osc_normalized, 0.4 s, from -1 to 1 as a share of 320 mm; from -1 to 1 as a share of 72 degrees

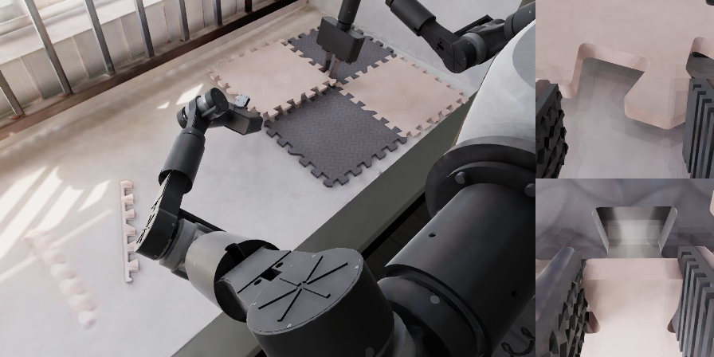R 653 -369 43, 1 24 -97, -100 9 1, 25. L 665 -56 52, 22 -80 -56, -97 -25 -1, 34. Camera -9 509 832, 47 -44 -77, -68 -73 0

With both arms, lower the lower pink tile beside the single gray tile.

[0.000, 0.000, 0.000, 0.000, 0.000, 0.000, 1.00, 0.007, -0.020, 0.006, -0.003, 0.004, 0.001, 0.18]
